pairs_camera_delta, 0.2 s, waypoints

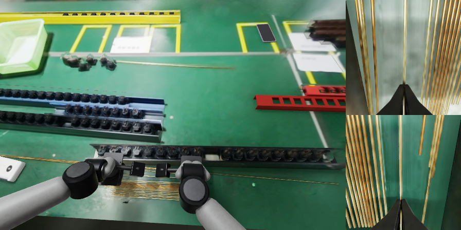R 61 221 617, 5 50 86, 6 -86 50, 1. L -194 215 634, 4 51 86, -5 86 -51, 1. Camera 662, -5 -51 -86

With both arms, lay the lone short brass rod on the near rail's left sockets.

R: position x=+0 y=-5 z=-6 rotation rx=-0.1 ry=+0.1 rz=+0.0 grip=-1 | L: position x=+2 y=-6 z=-6 rotation rx=+0.4 ry=+0.1 rz=+0.1 grip=-1
